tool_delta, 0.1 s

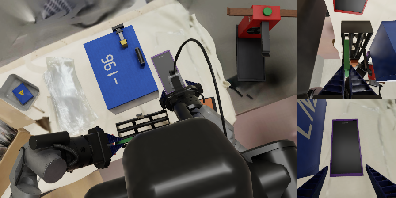R 98 1093 230, -20 76 62, 92 -7 39, 87. L -89 990 26, 60 78 17, -28 0 96, 11. Camera 1110, 0 99 17, 100 0 0

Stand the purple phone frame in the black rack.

R496499509500500500495 L490500527500501501489
